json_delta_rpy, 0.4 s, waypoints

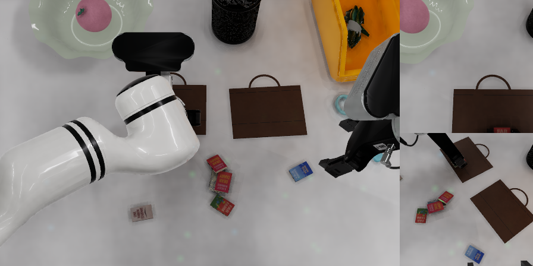R 344 -202 111, 20 31 -93, 85 -53 1, 62. L 433 32 17, 39 -2 -92, -4 -100 0, 20. Camera 99 0 785, 37 -1 -93, -3 -100 0

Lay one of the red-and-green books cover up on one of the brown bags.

{"left": {"position": {"x": -0.2, "y": -1.2, "z": 0.3}, "rotation": {"roll": -0.1, "pitch": 0.0, "yaw": -0.1}, "grip": 0.25}}
